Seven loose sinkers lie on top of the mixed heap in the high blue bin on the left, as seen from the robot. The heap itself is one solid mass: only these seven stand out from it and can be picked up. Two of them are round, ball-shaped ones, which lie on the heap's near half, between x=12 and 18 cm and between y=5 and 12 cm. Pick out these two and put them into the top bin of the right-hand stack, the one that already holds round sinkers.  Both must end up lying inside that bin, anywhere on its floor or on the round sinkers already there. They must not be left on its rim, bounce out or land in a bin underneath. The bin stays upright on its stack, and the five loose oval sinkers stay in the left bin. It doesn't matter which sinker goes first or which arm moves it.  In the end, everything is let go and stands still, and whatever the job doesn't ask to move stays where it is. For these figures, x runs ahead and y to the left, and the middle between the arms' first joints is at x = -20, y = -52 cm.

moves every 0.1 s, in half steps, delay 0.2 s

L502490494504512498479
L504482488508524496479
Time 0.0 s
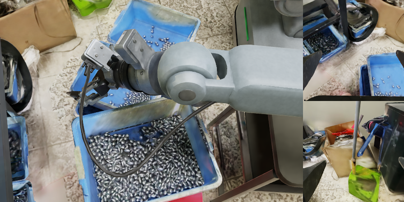C563 R502652537406527479479503598101e657661541 L458652345427558535541498591102e605612312

L511472466500530488464
L525472458492534480475
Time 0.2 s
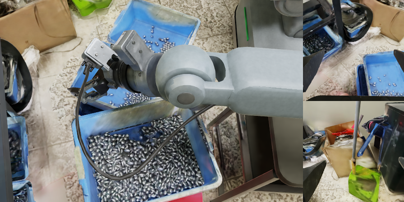C563 R502652537406527479479503598101e657661541 L459651346430558541548496587090e604611312

L539464447478532472463
L557468437467528463475
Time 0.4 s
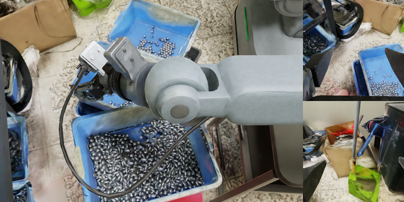C563 R502652537406527479479503598101e657661541 L462649345440563550559493580070e599606311

L571464431461520463464
L581470425457514465475
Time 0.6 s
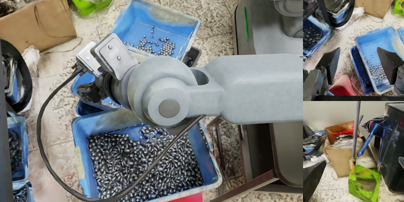C563 R502652537406527479479503598101e657661541 L467647340455575549568493573048e593601312

L587484425458506469484
L591492423458502471500
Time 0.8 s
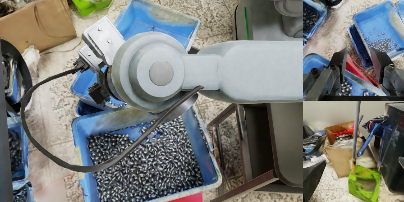C563 R502652537406527479479503598101e657661541 L475645333469587539572494569028e589595312

L603506416460500473500e544388521
L605510414464500477500e550410521
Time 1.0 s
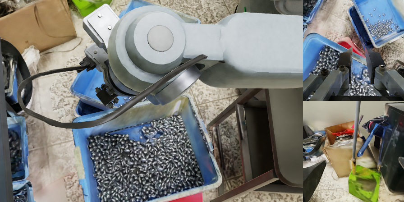C563 R502652537406527479479503598101e657661541 L482644327478593529573496568018e590587313

L585532433476500482500
L567554457486500486500
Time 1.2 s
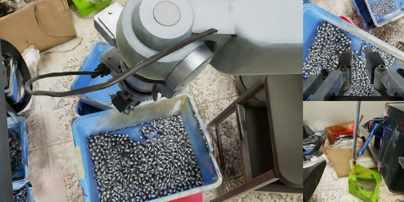C563 R502652537406527479479503598101e657661541 L492644319486598515573499568018e593577315

L544564477494502492500
L528566488498504496500e510484506
